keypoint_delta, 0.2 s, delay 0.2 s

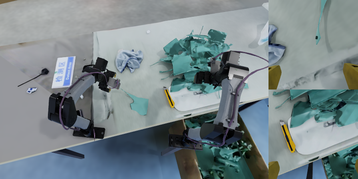R 409 645 430, 5 90 44, 99 -1 -10, 94. L -140 804 513, 34 89 31, -33 42 -84, 81. Camera 961, 1 87 50, 100 -1 0

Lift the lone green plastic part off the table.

L529541512483502502527506466
